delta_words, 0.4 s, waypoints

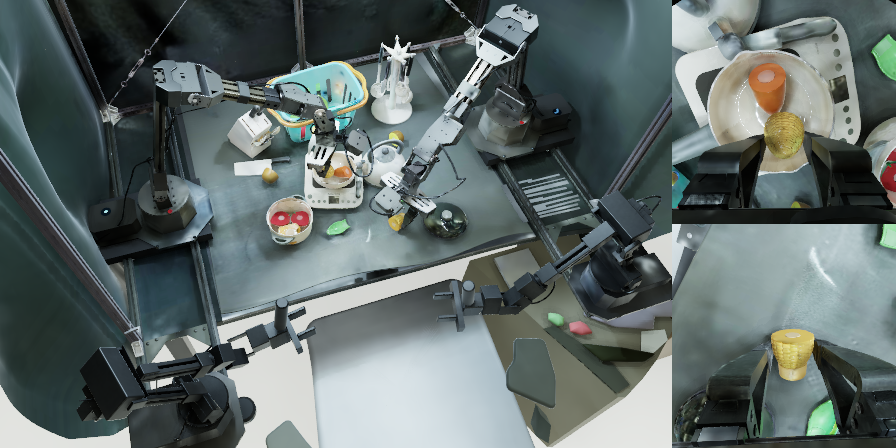R 158 1187 797, -23 95 -22, -70 -1 71, 33. L -29 1142 933, 9 100 -3, -26 -1 -96, 34. Camera 1212, 0 83 55, 100 0 0

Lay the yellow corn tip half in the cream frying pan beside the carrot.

R down 1 tipaway 0 close 33 L right 3 down 5 away 8 tipaway 0 close 34
